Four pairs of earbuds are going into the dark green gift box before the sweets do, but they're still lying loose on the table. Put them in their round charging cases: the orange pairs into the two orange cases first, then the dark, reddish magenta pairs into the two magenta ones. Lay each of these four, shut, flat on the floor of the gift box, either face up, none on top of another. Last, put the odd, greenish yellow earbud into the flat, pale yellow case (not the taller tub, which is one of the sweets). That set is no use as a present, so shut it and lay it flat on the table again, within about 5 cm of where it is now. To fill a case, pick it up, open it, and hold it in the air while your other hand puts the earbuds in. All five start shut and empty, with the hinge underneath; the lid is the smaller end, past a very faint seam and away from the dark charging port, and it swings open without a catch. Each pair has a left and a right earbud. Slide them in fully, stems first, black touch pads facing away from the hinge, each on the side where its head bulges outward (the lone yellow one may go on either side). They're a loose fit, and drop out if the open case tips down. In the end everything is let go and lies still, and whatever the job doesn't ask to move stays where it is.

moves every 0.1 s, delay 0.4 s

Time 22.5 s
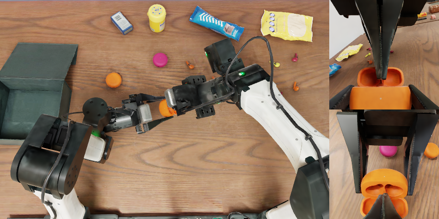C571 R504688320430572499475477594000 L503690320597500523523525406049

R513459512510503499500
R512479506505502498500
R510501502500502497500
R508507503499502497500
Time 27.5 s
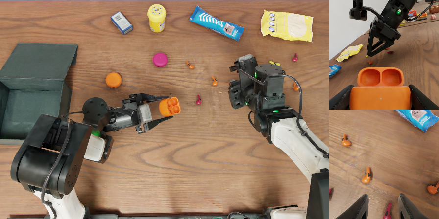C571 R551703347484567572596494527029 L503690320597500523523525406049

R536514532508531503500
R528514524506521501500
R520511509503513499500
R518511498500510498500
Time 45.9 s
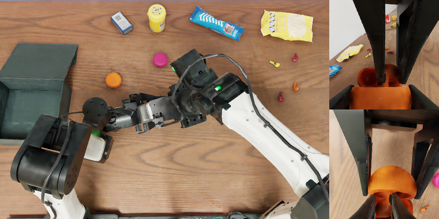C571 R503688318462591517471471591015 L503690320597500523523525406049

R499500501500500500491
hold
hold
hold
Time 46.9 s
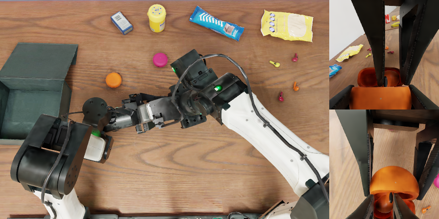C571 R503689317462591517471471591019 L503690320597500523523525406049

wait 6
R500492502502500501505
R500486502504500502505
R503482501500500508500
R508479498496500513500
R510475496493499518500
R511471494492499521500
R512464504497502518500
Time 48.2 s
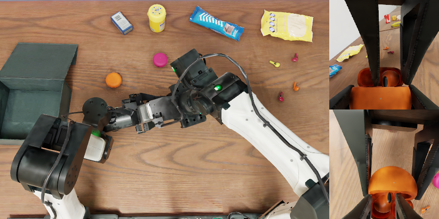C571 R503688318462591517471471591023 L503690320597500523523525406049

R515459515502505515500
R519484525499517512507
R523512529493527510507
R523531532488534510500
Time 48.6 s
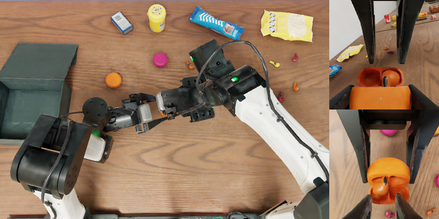C571 R507684319450586510479477595023 L503690320597500523523525406049

R522540531485538511500
R519540535486540512500
R519541534486541513500
R519541535488543513500
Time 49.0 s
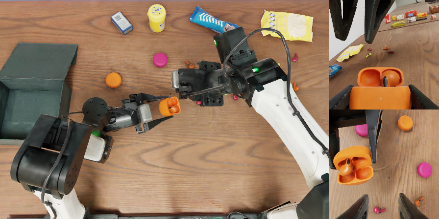C571 R512681330442579521500474597029 L503690320597500523523525406049

R520543535489544513500
R521546534490545512500
R522548535491545512500
R517541542495543513500
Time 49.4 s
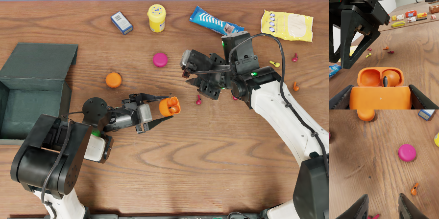C571 R515691344441571539539482590029 L503690320597500523523525406049

R513534550499541513500
R508530537499529509500
R505524527500518505500
R508518508499511501500
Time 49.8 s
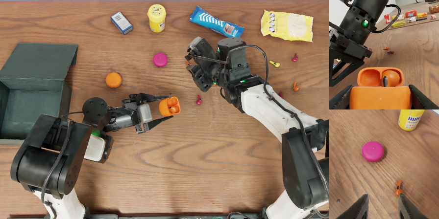C571 R518700358450564558570492571029 L503690320597500523523525406049

R509518495497506498500
R508512492498504498500
R507510492498503497500
R506509493498503497500
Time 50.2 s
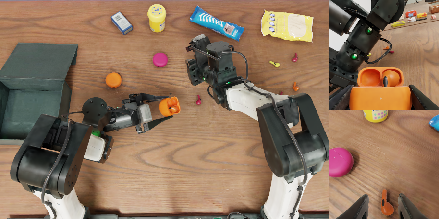C571 R519714370463562569589502546029 L503690320597500523523525406049

R505507494499502498500
R505507494499502498500
R505507494499502498500
R505507494499502498500
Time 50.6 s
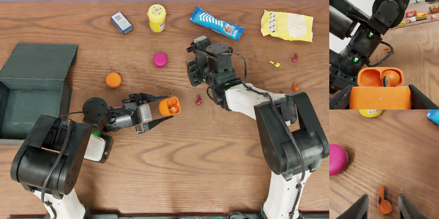C571 R520716369464563569590503544029 L503690320597500523523525406049

R505507494499502498500
R505507494499502498500
R505507494499502497500
R504505496
R503501499
R503501499
R502501499
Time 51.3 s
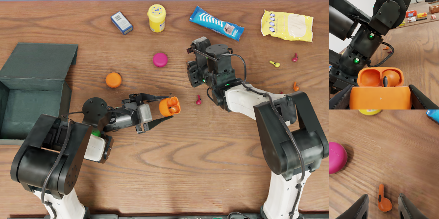C571 R520717369465563569590503543029 L503690320597500523523525406049

R502501499
R502501499
R502501499
R502501499
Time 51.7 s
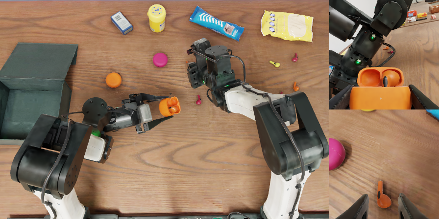C571 R521717368466564569591502542029 L503690320597500523523525406049

R502501499
hold
hold
hold
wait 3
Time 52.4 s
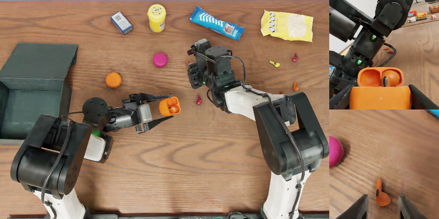C571 R521718368467564569591501542029 L503690320597500523523525406049

R499506500
R498513500
R498519501
R498525501
R498521502
R497514504
R497506505
R496501505
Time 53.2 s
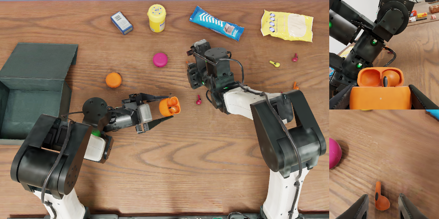C571 R521720369467563570591501541029 L503690320597500523523525406049

R497501504
R497501504
R497501504
R497501504
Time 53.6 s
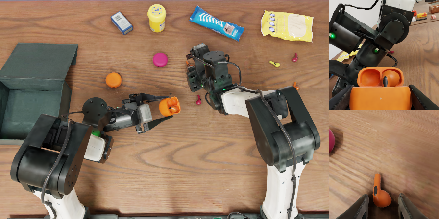C571 R521725369468564569591501541029 L503690320597500523523525406049

R497501504
R497501504
R498501503
R499501502
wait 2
R500501501499500500495
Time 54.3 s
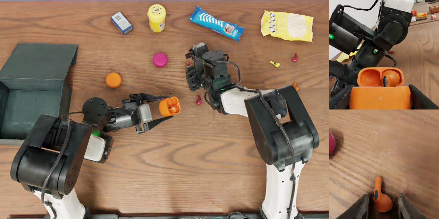C571 R520725369467564570591501542029 L503690320597500523523525406049

R500501501499500500495
R500501500499500500491
R500501500499500500491
R501501500499500500491
R501501500499500500492
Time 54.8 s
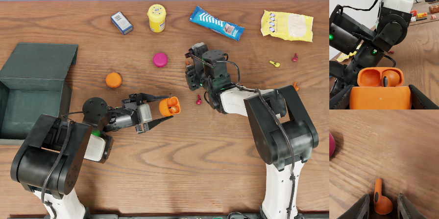C571 R520725370467564570591501542026 L503690320597500523523525406049

R501501500499500500493
R501501500499500500495
R501501500499500500495
R501479497501500501506
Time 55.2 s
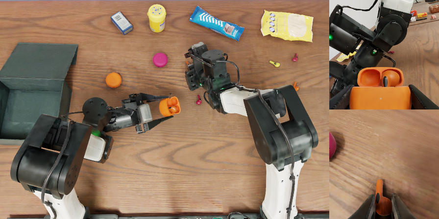C571 R520725370467564570591501542016 L503690320597500523523525406049

R500457493502499501500
R497432491502489499500
R492409494504478497500
R489403491505469495500
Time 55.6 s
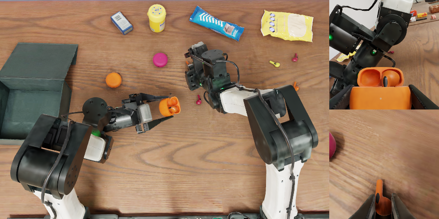C571 R520725370467564570591501542015 L503690320597500523523525406049

R490407485506465494500
R491421474505463492500
R491431469504462491500
R491434468506461490500
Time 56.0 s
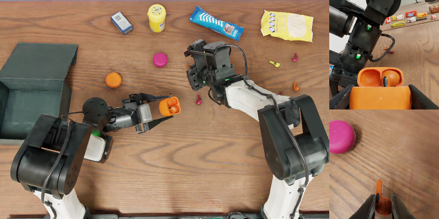C571 R520714364465574557586501552015 L503690320597500523523525406049

R491433468508461490500
R491434467510461490500
R490437466511461490500
R487441463511461490500
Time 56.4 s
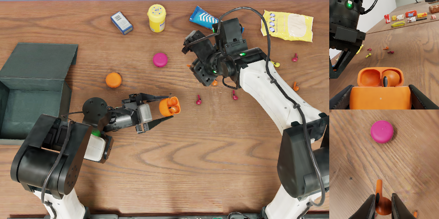C571 R519696353457584534563500578015 L503690320597500523523525406049

R487445461512461489500
R484460460512465490500
R481474459512469490500
R484499469507480493500
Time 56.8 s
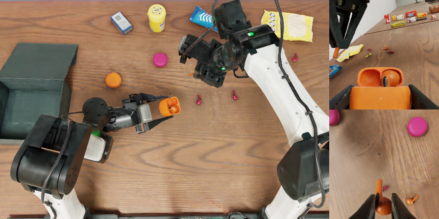C571 R518682340460590514530498595015 L503690320597500523523525406049

R489517480504489496500
R497522489500496497500
R502517494498499497500
R501505497
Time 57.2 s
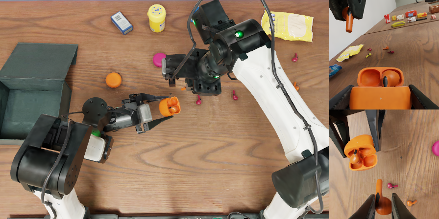C571 R512674327467594505494492599015 L503690320597500523523525406049

R500504497
R500504497
R500504497
R500504497
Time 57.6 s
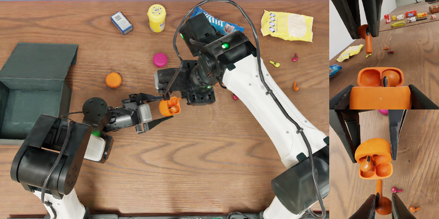C571 R510679324471596503488493599015 L503690320597500523523525406049

R499504497
R499504497
R500503497
R500502497
R500502497
R500502497
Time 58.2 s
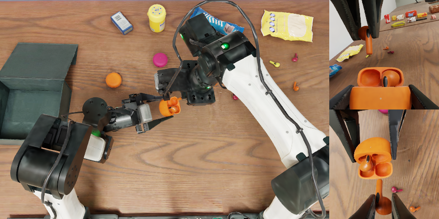C571 R510680324471596504488493599015 L503690320597500523523525406049

R500502497
R499501497
R499501497
R499501497
R500501498
R500501498
R500501498
R500501498
R500501498
R500500498
R499499498
R499498498
R499498499
R499498498
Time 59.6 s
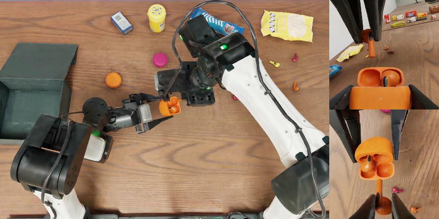C571 R510681323471596503487493599015 L503690320597500523523525406049

R497500498
R495502498500501501500
R493504497
R493505497
R493506497
R493506498499503500500
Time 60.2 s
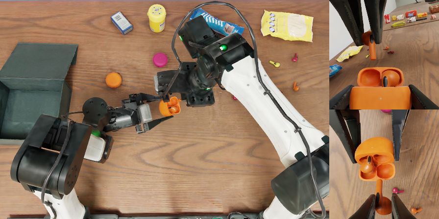C571 R510681323471596503487493599015 L503690320597500523523525406049

R495505498499503500500
R498504499499503499500
R500503499
hold
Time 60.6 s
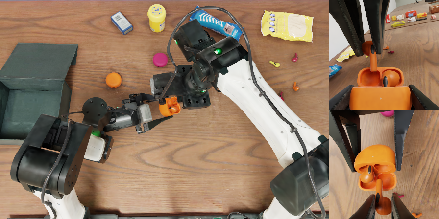C571 R507683323471596503486492599015 L503690320597500523523525406049

hold
hold
hold
hold
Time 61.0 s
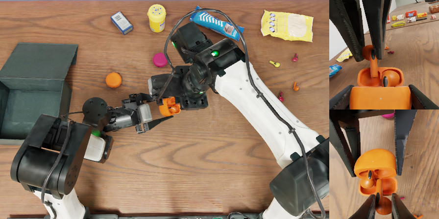C571 R507684323471596504487492599015 L503690320597500523523525406049

R499503499
R498504499
R496504499
R496504499500501501500
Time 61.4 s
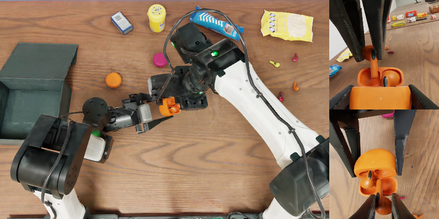C571 R506684322471596504488492599015 L503690320597500523523525406049

R495503499
R496501498
R497499498
R498499499
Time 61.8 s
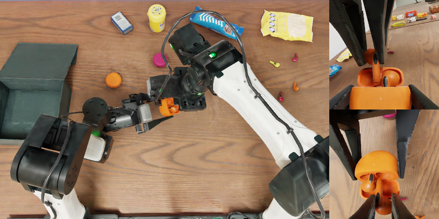C571 R506685322471596504488493599015 L503690320597500523523525406049

hold
R499498501
R499498501
R499498501
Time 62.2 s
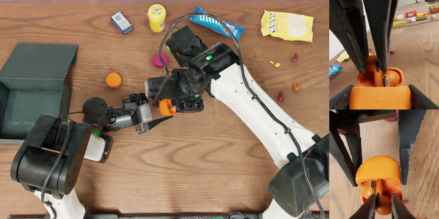C571 R505686321471596503489493599015 L503690320597500523523525406049

R499498501
R499498501
R499498501
R500498500
R500498500
R500498500
R500498500
R500498500
R500498500
R500498500
R500498500
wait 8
R497498499501499501500
R495498498501498501500
R495499498
R496499497
R497499498
R497499499
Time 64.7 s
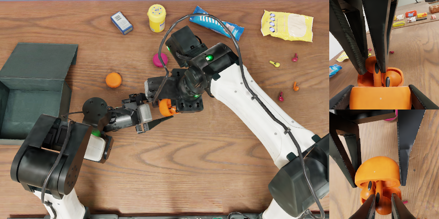C571 R504686322471596504490493599015 L503690320597500523523525406049

R497499499
R497499499
R497500499
R496501499
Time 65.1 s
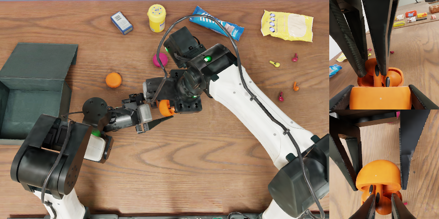C571 R503686321471595504489492599015 L503690320597500523523525406049

R496502500
R496503500
R496504500501500501500
R496505501
R500500500
R500500500500500500500
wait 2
R502493500503499502500
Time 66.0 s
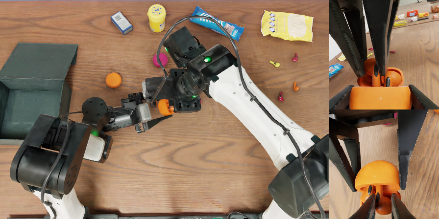C571 R503686322469595505488491599015 L503690321597500525524525406049

R505486499506498503500
R508485498507497503500
R509485498508496503500
R508476503508496504500
R508467508508498504500
R512470508506499502500
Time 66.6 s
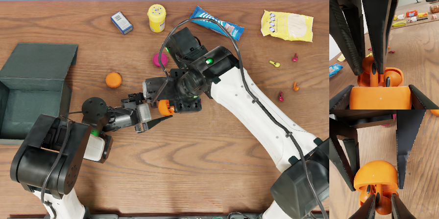C571 R503685322469595507488489599015 L503690320597500524523525406049

R514473507505500501500
R509486504503500500500
R502496503501500500500
R498504501499500499500
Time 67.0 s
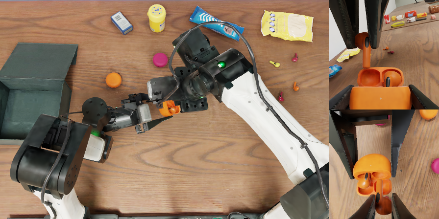C571 R505680322466593513485481597015 L503690320597500523522526406049

R497509500
R499516499496500498500
R502524496494500496500
R502523495493500496500
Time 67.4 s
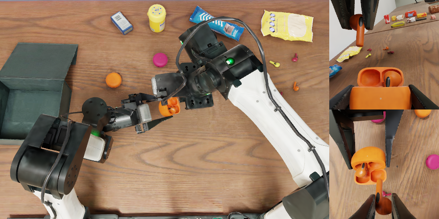C571 R507676323465593515485479597015 L503690320597500523522526406049

R501519497494500497500
R500514499496500498500
R501512498496500498500
R501512498496500498500
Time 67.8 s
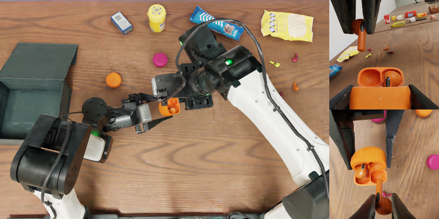C571 R507677323466593515485479597015 L503690320597500523522526406049

R500512499497500498500
R500512499497500498500
R501512499496500498500
R500511499497500498500
R500511499497500498500
R500511499497500498500
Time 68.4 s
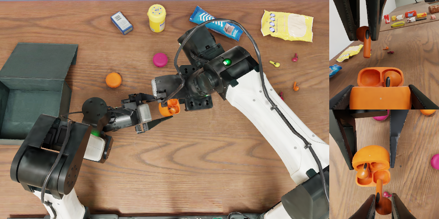C571 R508679323467593513485481597015 L503690320597500523522525406049

R500511499497500498500
R500511499497500498500
R500510499497500498500
R500507499
R500503499
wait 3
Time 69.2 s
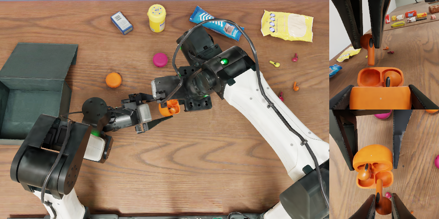C571 R508682323468594512485483597015 L503690320597500523523525406049

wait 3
R500502499
R499502499
R498504499
R497504499500501501500
R497504500
R496503500
R496500501
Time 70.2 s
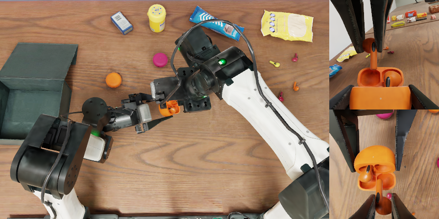C571 R507682322468594511484484597015 L503690320597500523523525406049

R497499501
R499498502
R499498503
R499498503
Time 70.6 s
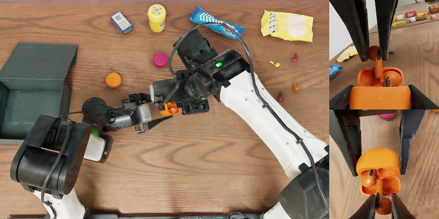C571 R507684321468594510485485598015 L503690320597500523523525406049

R499497503
R499497503
R499497503
R499497503
R499497503
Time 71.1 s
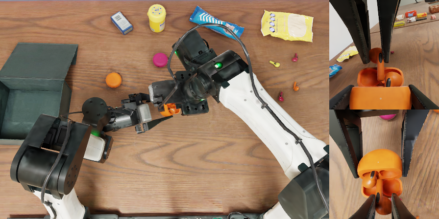C571 R506685321469594509485485598015 L503690320597500523523525406049

R499498502
R500498501
R500498501
hold
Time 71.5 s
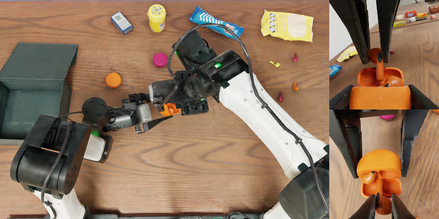C571 R506685321468594510485485598015 L503690320597500523523525406049

R500498500
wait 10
R499500500
R498501500
R497502499
R496502498
R495501498
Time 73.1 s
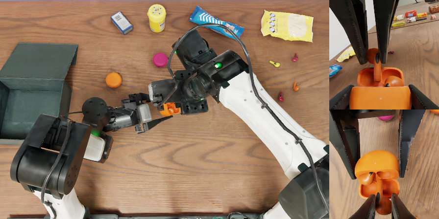C571 R506685322468594510485484598015 L503690320597500523523525406049

R495501498
R497501499
hold
hold
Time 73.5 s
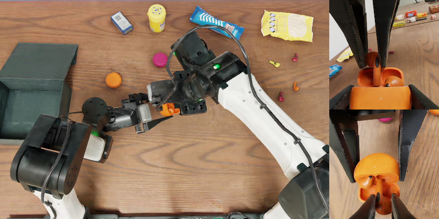C571 R505685322467594511485484598015 L503690320597500523523525406049

hold
R497501499500500500500
R495500498
R495501497
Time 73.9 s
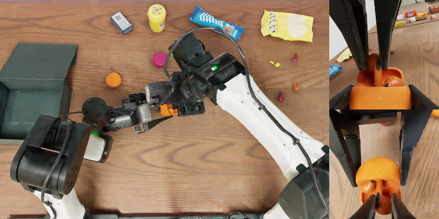C571 R504685321467594511485484598015 L503690320597500523523525406049

R496501498
R496500498500499501500
R496500498
R496501498
R496502499
R496503499
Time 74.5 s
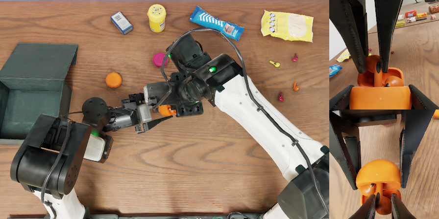C571 R503685321468594512486483597015 L503690320597500523523525406049

R496504499500499502500
R496505499
R497504498
R498502498
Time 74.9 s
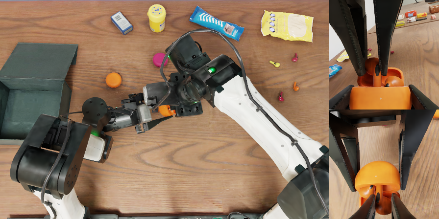C571 R503686321468594512485482597015 L503690320597500523523525406049

R498501498
R499501498
R499501498
R499501498
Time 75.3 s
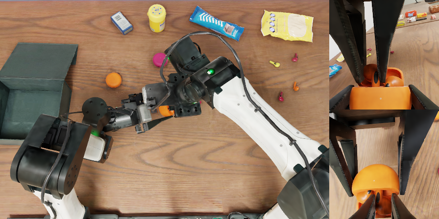C571 R502687322467593513485481597015 L503690320597500523523525406049

R499501498
R499501498
R499501499
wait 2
R495491505502499502514
R492482511504499504505
R492482511504499504500
R493486509503499503500
R503490500501495507500
R511490493500491512500
